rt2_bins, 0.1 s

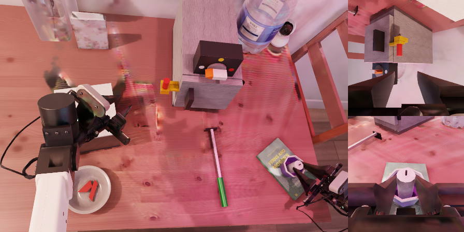R 307 -312 64, 74 54 -41, 60 -80 2, 29. L 439 214 232, 65 -63 -43, 70 72 -1, 36. Camera 147 201 847, 38 -16 -91, -6 -99 15

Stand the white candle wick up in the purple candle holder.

0 128 128 128 128 128 128 133 128 128 128 128 128 128 151
